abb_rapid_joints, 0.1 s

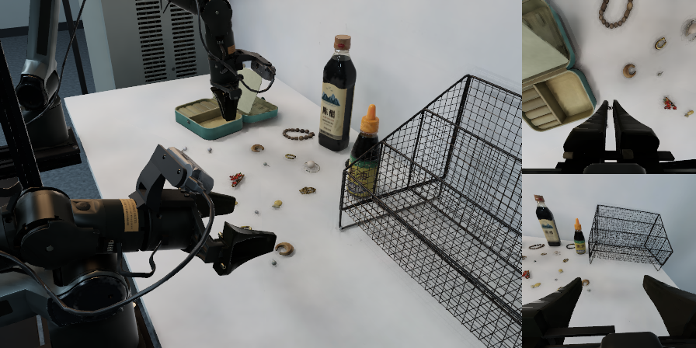R joints -3 -2 4 4 19 -13, 181 -296 150, 95 -1 -30, 3 -99 13, 100. L joints -22 110 -77 -3 56 -14, 355 149 76, 6 -3 -100, -12 -99 2, 7. Camera -8 -715 507, 38 76 -53, 89 -45 0
T_ROB_R: MoveAbsJ [-3.3,-2.0,3.7,4.0,18.6,-12.7], vmax, fine, tool0;
T_ROB_R: g_MoveTo 99.8;
T_ROB_L: MoveAbsJ [-22.0,109.9,-77.1,-3.2,55.6,-14.2], vmax, fine, tool0;
T_ROB_L: g_MoveTo 6.8;

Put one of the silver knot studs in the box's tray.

T_ROB_L: MoveAbsJ [-15.4,107.3,-73.5,-3.3,52.9,-19.3], vmax, fine, tool0;
T_ROB_L: g_MoveTo 2.5;
